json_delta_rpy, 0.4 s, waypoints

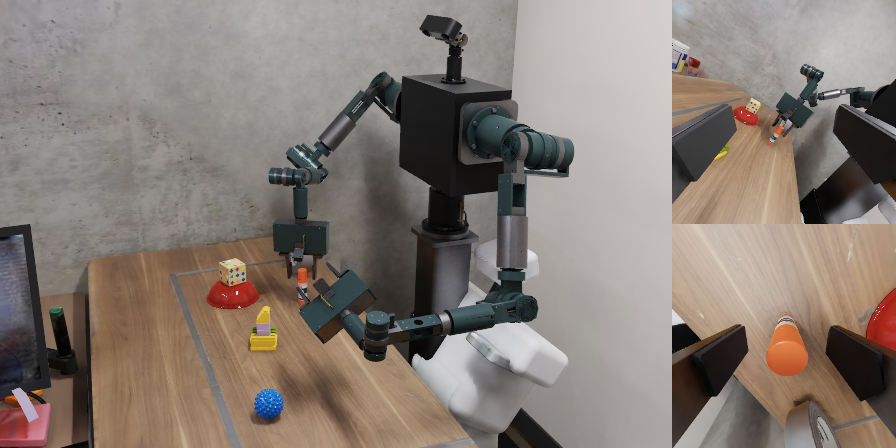R 408 -76 95, 0 1 -100, 86 -50 -1, 65. L 480 272 236, 10 -99 14, -82 -1 57, 80. Camera 944 1675 914, -32 -88 -34, -94 34 0

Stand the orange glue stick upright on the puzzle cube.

{"right": {"position": {"x": -1.0, "y": -0.2, "z": -27.9}, "rotation": {"roll": -0.3, "pitch": 0.2, "yaw": 0.2}, "grip": 0.72}, "left": {"position": {"x": 0.1, "y": 0.1, "z": -0.3}, "grip": 0.99}}
